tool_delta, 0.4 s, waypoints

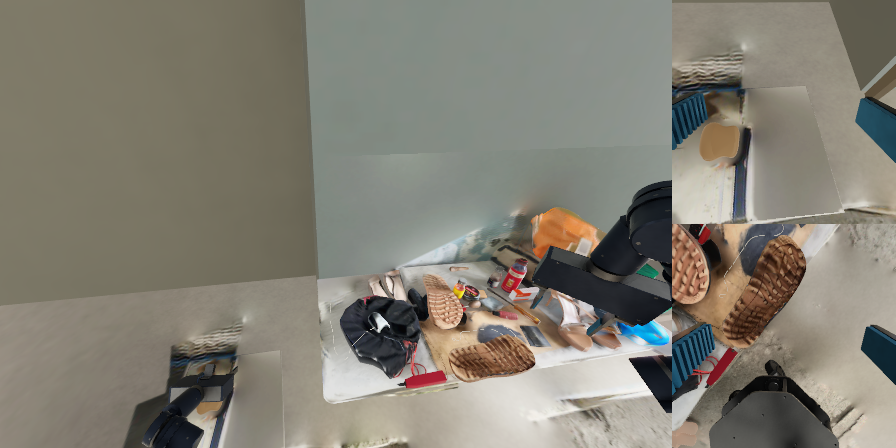R 504 442 326, 12 98 12, 72 0 -69, 92. L -414 894 426, 0 68 74, 100 -3 2, 91. Base. Camera 758, 0 53 85, 100 0 0

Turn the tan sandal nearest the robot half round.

R500500500500500500500 L500500500500500500500 B518492517
